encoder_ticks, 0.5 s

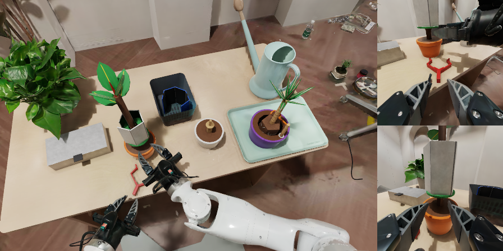R joints -78 -64 27 -96 24 -7 -30, 432 72 97, 86 50 -9, 50 -86 0, 41. L joints 130 -35 -70 -118 -29 -6 9, 298 155 34, 78 -45 -44, -50 -87 1, 32. Camera 104 0 817, 48 -10 -87, -20 -98 0
1156,1322,2359,953,2320,1967,1704,41,3524,1647,1255,706,1716,1979,2149,32

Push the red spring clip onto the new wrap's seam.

1184,1298,2364,996,2335,1965,1735,42,3479,1618,1275,731,1724,1997,2136,32
